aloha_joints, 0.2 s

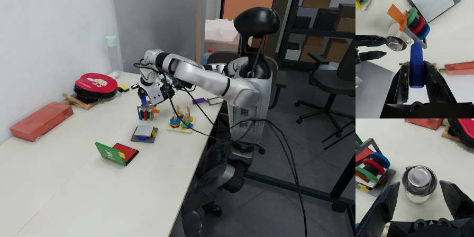R joints -51 -41 42 0 66 35 -11, 405 -41 100, 71 50 -49, 58 -82 0, 63. L joints -117 47 -108 34 64 -58 12, 394 85 181, 39 -32 -86, 51 85 -8, 20. Camera -16 792 627, 28 -77 -57, -94 -35 0
[-2.040, 0.820, -1.888, 0.602, 1.119, -1.020, 0.204, 0.24, -0.889, -0.713, 0.735, 0.007, 1.146, 0.606, -0.196, 0.77]

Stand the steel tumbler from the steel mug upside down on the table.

[-2.040, 0.820, -1.888, 0.602, 1.119, -1.020, 0.204, 0.09, -0.943, -0.616, 0.774, 0.171, 1.083, 0.568, -0.151, 0.78]
